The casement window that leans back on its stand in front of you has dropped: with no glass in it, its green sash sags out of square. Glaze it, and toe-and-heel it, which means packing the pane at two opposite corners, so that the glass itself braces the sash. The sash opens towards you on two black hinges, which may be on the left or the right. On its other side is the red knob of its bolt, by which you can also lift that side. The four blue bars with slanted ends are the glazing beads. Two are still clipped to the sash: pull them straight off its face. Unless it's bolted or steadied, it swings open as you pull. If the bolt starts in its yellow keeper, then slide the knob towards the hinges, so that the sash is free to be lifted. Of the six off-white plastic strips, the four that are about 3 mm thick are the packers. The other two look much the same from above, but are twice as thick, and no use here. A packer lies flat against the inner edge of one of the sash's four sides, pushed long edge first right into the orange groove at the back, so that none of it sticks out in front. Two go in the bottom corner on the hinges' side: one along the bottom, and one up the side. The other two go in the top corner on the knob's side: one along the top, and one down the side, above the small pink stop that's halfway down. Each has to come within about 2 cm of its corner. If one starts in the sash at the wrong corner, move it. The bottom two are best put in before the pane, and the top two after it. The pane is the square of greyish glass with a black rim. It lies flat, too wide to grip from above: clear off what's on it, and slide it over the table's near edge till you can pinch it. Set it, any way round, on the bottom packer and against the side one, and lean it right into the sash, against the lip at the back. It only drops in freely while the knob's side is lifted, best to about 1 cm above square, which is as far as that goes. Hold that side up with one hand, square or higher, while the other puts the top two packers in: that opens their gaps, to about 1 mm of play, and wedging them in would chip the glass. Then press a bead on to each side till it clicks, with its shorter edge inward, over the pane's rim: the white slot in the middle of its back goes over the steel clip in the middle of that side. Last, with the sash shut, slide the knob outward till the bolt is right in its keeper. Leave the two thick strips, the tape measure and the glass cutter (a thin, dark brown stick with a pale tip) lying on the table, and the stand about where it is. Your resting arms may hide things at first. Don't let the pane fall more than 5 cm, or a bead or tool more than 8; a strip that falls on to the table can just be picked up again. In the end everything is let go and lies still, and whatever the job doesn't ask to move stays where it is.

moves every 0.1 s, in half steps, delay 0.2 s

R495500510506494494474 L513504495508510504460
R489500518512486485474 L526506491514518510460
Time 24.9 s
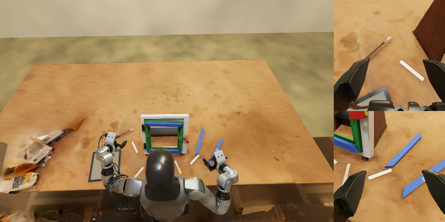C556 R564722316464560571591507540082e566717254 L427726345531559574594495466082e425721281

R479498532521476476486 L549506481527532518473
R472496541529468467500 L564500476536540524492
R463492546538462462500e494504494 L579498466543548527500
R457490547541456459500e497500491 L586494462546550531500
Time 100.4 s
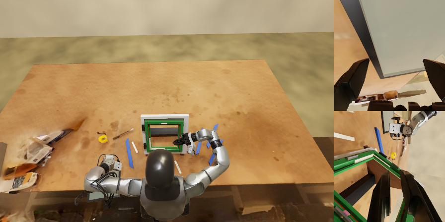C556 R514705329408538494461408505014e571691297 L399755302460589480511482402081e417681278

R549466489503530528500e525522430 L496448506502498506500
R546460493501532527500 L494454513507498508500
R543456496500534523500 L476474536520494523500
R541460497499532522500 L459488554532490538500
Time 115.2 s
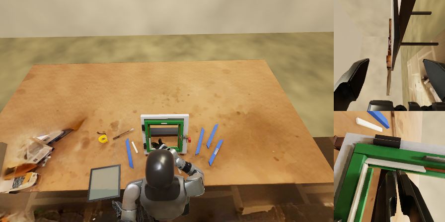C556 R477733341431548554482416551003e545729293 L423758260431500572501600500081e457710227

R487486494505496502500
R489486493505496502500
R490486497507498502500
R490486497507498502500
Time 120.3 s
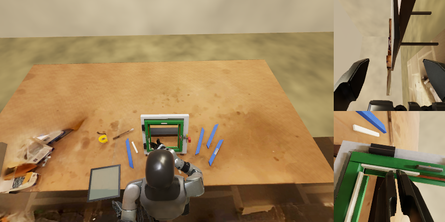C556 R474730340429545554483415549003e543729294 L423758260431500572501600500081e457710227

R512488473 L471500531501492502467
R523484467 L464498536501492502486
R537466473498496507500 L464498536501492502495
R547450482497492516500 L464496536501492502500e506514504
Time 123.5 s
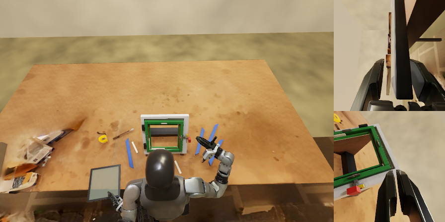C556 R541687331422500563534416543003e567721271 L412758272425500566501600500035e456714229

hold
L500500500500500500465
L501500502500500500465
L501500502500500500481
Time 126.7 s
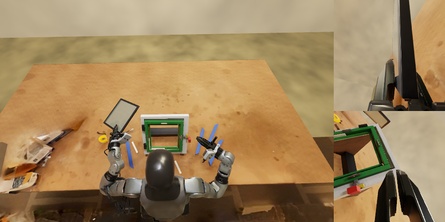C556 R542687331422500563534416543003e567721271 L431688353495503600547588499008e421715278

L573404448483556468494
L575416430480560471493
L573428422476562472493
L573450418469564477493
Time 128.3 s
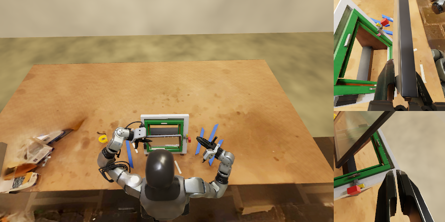C556 R542687331422500563534416543003e567721271 L482695329580560499497502400008e425690302

L509504508e504488505
L500484506506500500493e499484496
L503478503508500497493
L504478501507502496493
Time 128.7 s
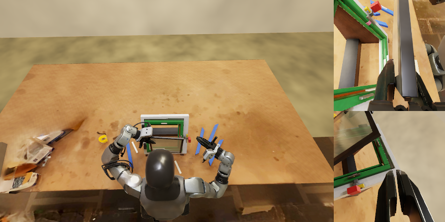C556 R542687331422500563534416543003e567721271 L484702331576564491495493400008e427691306

L505476502507502496493
L505476502507502496493
L505476502507502496493
L505478502507502496493
L505478502507502496493
L505476502507502496493
L505478502507502496493
L505478502507502496493
L505476502507502496493
L505476502507502496493
L503478503507502496493
L503478501507502496493
L505476502509502495493
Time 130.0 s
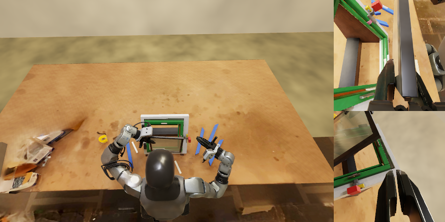C556 R542687331422500563534416543003e567721271 L484702330576564491494492400008e427691305

L503476503509500495493
L503476503509500495493
L504476501507502496493
L504474501507502496493
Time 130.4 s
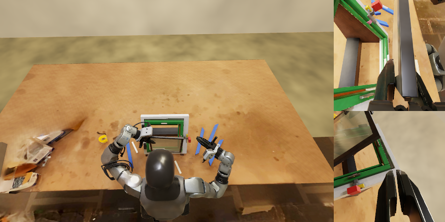C556 R542687331422500563534416543003e567721271 L484702331576564491495492400008e427691305

L504476501507502496493
L504476501508502497493
L504476501508502497493
L505484509511502494493
L508492516513502494493
L508494525514502493493
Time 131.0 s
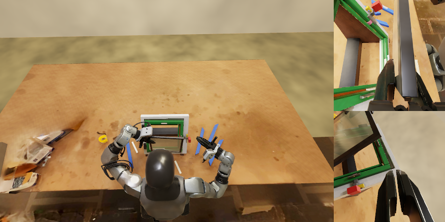C556 R542687331422500563534416543003e567721271 L484702330576564491494492400008e427691305

L509492526515500495493
L505494526509500497493
L503494522508500497493
L503486516508500497493e500486500
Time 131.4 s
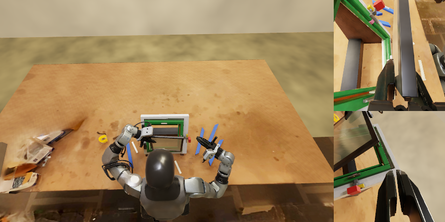C556 R542687331422500563534416543003e567721271 L485706333577563492494494400008e427693306

L503482509508502497493e497484499
L504478507507502496494
L506476504506502494493
L506474504509502495493
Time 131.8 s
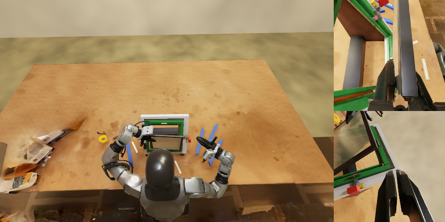C556 R542687331422500563534416543003e567721271 L485707335576564492494495400008e427693306

L505474502509502495493
L503474503509502495493
L503474503509502495493
L504474505509500495493
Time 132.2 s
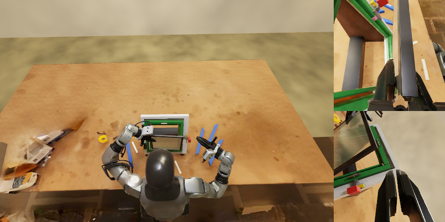C556 R542687331422500563534416543003e567721271 L485707335577564492494494400008e427693306

L506474504509502495493
L506472504507502496493
L504472505509500495493
L505474502509502495493
L503474503507500496493
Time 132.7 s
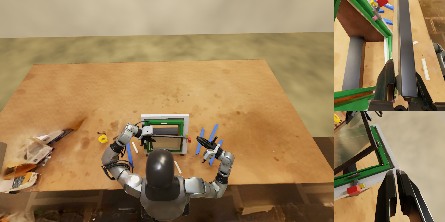C556 R542687331422500563534416543003e567721271 L485707335577564492494494400008e427693306

L506472504509502495493
L506472504509502495493
L506472504509502495493
L505472502509502495493
L505472502509502495493
L505472502509502495493
L506472504509502495493
L499476504509502495493
L493486504507502496493
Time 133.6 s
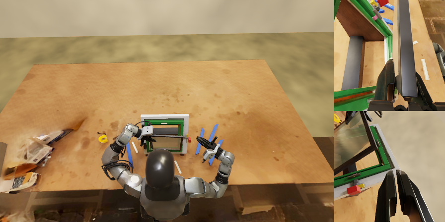C556 R542687331422500563534416543003e567721271 L485707335577564492494494400008e427693305

L487490506507500496493
L486488509508500497493
L487484511508500497493
L487484511508500497493
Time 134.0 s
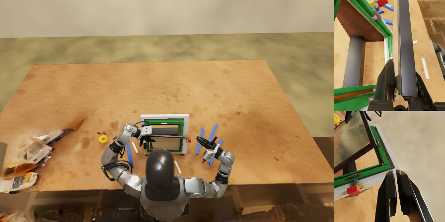C556 R542687331422500563534416543003e567721271 L483708335577563492493495400008e426693305

L494490515507492502493
L505492515506486506493e500478500
L508494510506488506493e499480498
L505498502505494502493
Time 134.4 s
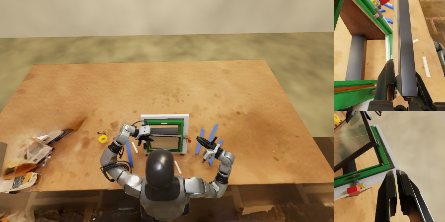C556 R542687331422500563534416543003e567721271 L481708337577564496498496400008e426692304

L504502499
L503498501
L503492503
L502486506506498498493
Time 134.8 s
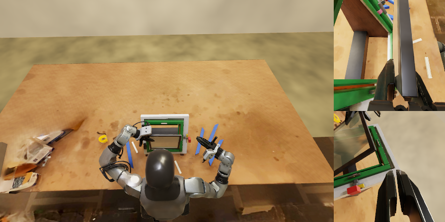C556 R542687331422500563534416543003e567721271 L482710336576565497500495400008e425691303

L502486506506498498493
L502486506506500498493
L502486506506500498493
L502484506506500498493
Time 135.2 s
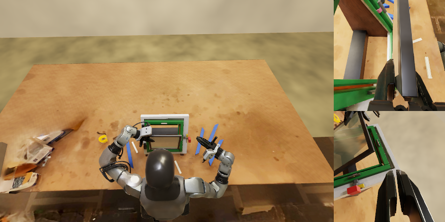C556 R542687331422500563534416543003e567721271 L482710336575566497500495400008e425691303

L502486506506500498493
L502486506506500498493
L502486506506500498493
L502486506506500498493
L502486506506500498493
L501486504506500498493
L501490502
L501494502
L501494502
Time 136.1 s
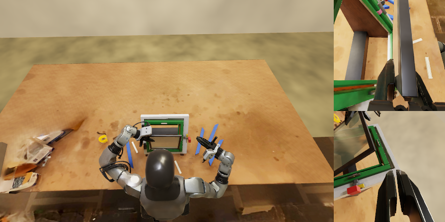C556 R542687331422500563534416543003e567721271 L482709336576565498500497400008e425691303

L501494502
L501494502
L501494502
L501494502
L501494502
L501496502
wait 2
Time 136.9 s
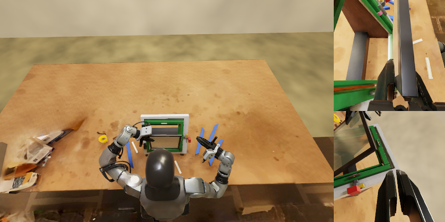C556 R542687331422500563534416543003e567721271 L482709336576565498500497400008e425691303

hold
L498506501
L497510499499500503493
L496516499495498504493
L496520499493496504493
L496518499493498504493
L497514499
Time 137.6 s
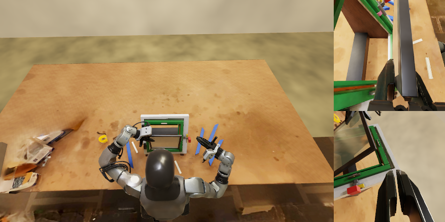C556 R542687331422500563534416543003e567721271 L482709336576565498500497400008e425691303

L497510499
L497508499
L497508499
L497508499
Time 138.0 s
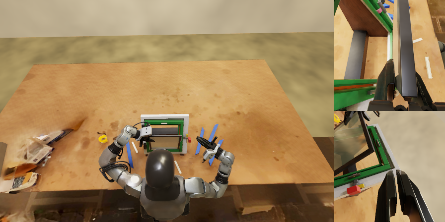C556 R542687331422500563534416543003e567721271 L482710336575566498500496400008e425691303

L497508499
L498508501
L498506501
L498506501
L497506499
L498506501
L498506501
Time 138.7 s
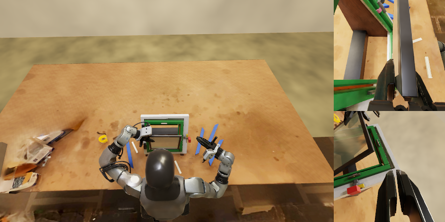C556 R542687331422500563534416543003e567721271 L482710336575566497500495400008e425691303

L498506501498498501540
L498506501498498501540
L499506498498498501540
L499504496498500501540
L499504496498500501532
L499502498498500501517
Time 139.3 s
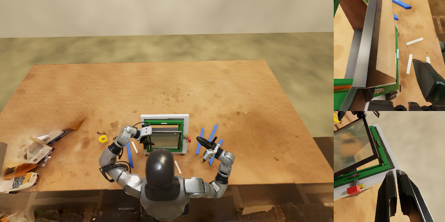C556 R542687331422500563534416543003e567721271 L482711337575566499502496400065e425692303

L499502498498500501505
hold
hold
hold
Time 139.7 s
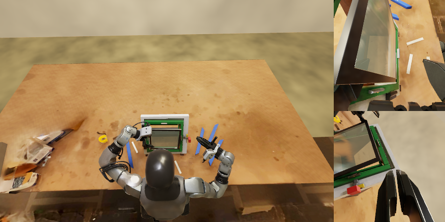C556 R542687331422500563534416543003e567721271 L482711337575566499502496400081e425692302

L504494499494480489500
L506486500489462480500
L509480497487454475500
L510476499490456476500
L510478499492460477500
L508478497492464477500
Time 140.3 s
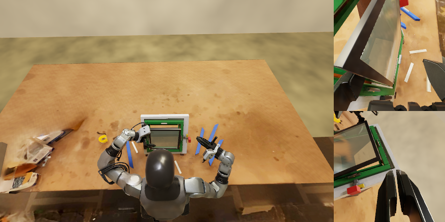C556 R542687331422500563534416543003e567721271 L483709338581557516527488404081e423694299

L499482498495470480500
L493486498496476482500
L485488501500482483500e489522474
L482490502505486484500e491526474
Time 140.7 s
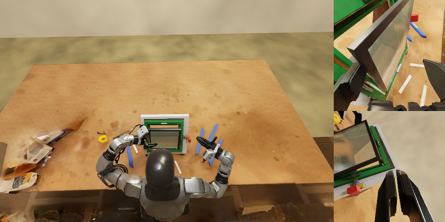C556 R542687331422500563534416543003e567721271 L483707338582550529543481412081e421697295

L478490503507488485500
L475490507508488487500
L475490507508486487500
L475492507508486487500
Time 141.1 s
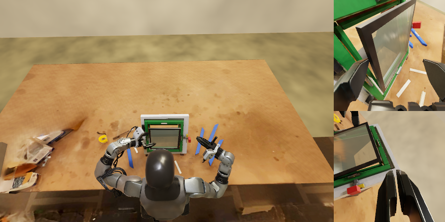C556 R542687331422500563534416543003e567721271 L479707338583541537549476416081e419701290

L478484493510486486500
L481478481514486485500
L483472468516486484500
L486466460518488483500
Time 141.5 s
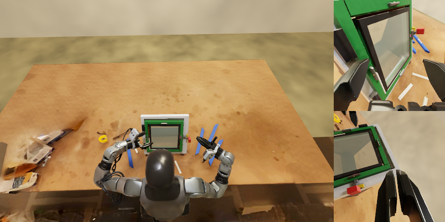C556 R542687331422500563534416543003e567721271 L475707338582533546555475420081e418705283

L493474473514492491500
L499488485508496497500
L500500494
L501506496
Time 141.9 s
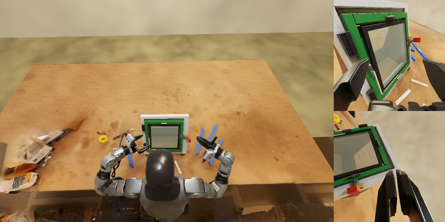C556 R542687331422500563534416543003e567721271 L472702333580521555559478422081e418711276

L501508496
L502508495
L503508497
L503508497
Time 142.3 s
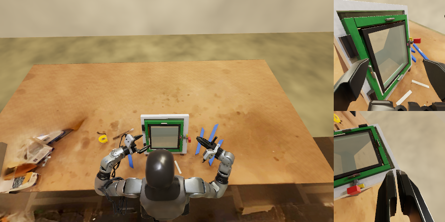C556 R542687331422500563534416543003e567721271 L472701333580521556560478423081e419711275

L503508497
L502508495494502500500
L502508495494502500500
L501508497
L501508497
L501508497
R484504501498498488529 L501508497
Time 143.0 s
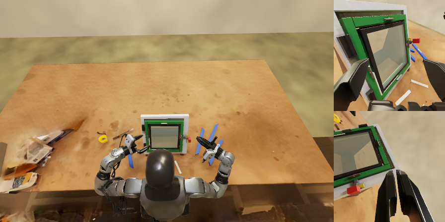C556 R542687331422500563534416543003e568720271 L472701333581521555559478422081e418711275

R465510503497494473529 L501508497
R441522506495488455516 L501508497
R428530506494486445500 L501508497
R416544501495482436500e538436523 L501508497
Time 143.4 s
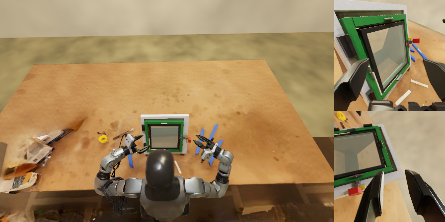C556 R536687331420511559521413544031e570716272 L472701333581521555559478422081e418711275

R411554501498480431500e534424531 L501506497
R416568495499476430500
R423574492503474434500
R439586487503474440500
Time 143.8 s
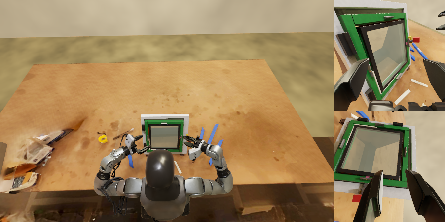C556 R523694331424542550482413545031e575706277 L472702332581522555559477423081e418711275

R450590483504472444500
R465596478503470446500
R473598476501466449500
R485608467499460448500
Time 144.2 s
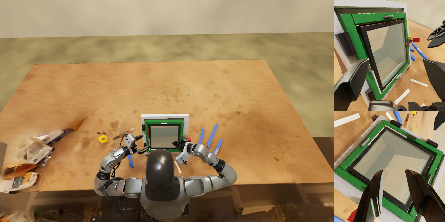C556 R511708327437567538442426534031e576696285 L472702332581522555559477423081e418711275

R493616462498454444500
R509616457495450442500
R518612454493448443500
R535604448489446444500
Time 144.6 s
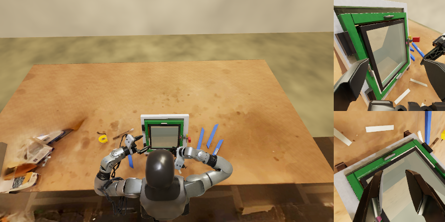C556 R508728320455587521413452511031e573697294 L472702332581522555559477423081e418711275

R543594445488444445500
R552578442484446448500e482496527
R553566439484450453500e484490527
R553552444484460459500
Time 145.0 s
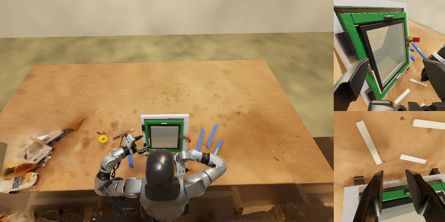C556 R514744310481598503403482483031e569700299 L472702332581522555559477423081e418711275

R542542450483466468500
R525522475492478482500
R510508492497490492500e496492508
Re498490505
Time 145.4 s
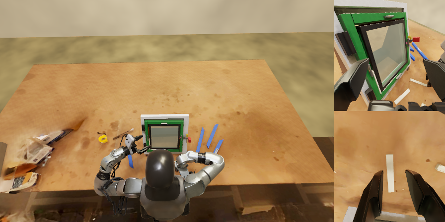C556 R522751302501600492406498465031e567700302 L472702332581522555559477423081e418711275

hold
hold
hold
hold
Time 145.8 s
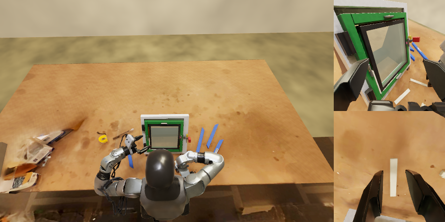C556 R523752302504600492407500463031e566699303 L472702332581522555559477423081e418711275

hold
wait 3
R500514500
R499526503
R501532502
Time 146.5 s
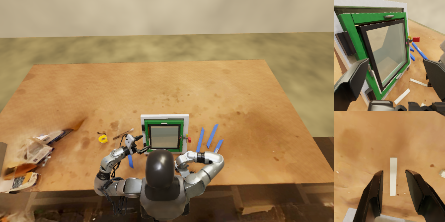C556 R523752302503600492407500462031e566699303 L472702332581522555559477423081e418711275

R501530504e494498506
R503526501e494492508
R503522501
R503516497
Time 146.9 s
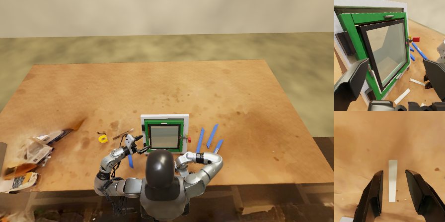C556 R522757303503600493408500462031e565701303 L472702332581522555559477423081e418711275

R503510497
R501508496
R499508498
R501508497
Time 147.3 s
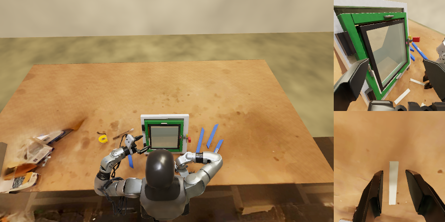C556 R522758303503600493408500461031e565700304 L472702332581522555559477423081e418711275

R501508497
R499508498
R501508497
R501508497
R501508497
R501508497
R501508497
R501508497
R501506497498502501468 L508500499508508504460
R501506496498502501468 L518500498515516507460
R497506492497502503482 L528500497527526516460
R497502492496502501490 L537500491532532521475
R499482492496502501490e502474506 L542504486540540524488
